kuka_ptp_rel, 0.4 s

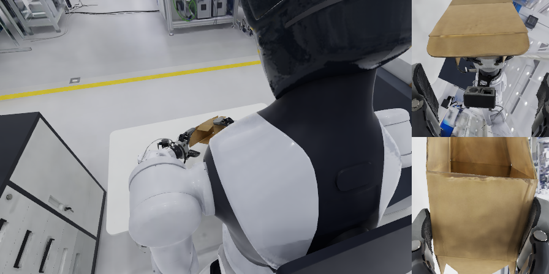R joints -44 -44 17 -93 -114 0 -10, 451 -29 166, 50 82 -29, 41 7 91, 89. L joints 91 -87 -95 -104 0 27 -61, 399 88 195, 52 -82 -25, 42 -1 91, 108. Camera -165 216 888, 62 -19 -76, -30 -96 0

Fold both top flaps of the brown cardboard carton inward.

R: GRIP(78.4)
L: PTP_REL {A1 -4.63, A2 -2.77, A3 4.73, A4 5.98, A5 3.29, A6 -3.27, A7 3.70}
L: GRIP(108.4)
